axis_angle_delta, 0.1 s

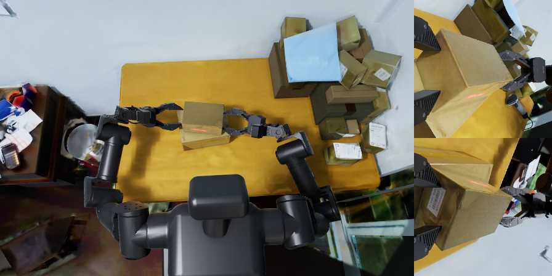R 449 -83 182, 37 81 -45, 86 -11 50, 60. L 479 116 183, 16 -89 -43, -83 12 -55, 60. Camera -11 29 1258, 34 -2 -94, -5 -100 1

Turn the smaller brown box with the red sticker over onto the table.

right position: 0.2 1.0 0.3; rotation: 0.90 -0.43 0.04 0.3; gripper: 6.0
left position: -0.2 -1.0 0.0; rotation: 0.24 0.27 -0.93 0.1; gripper: 6.0
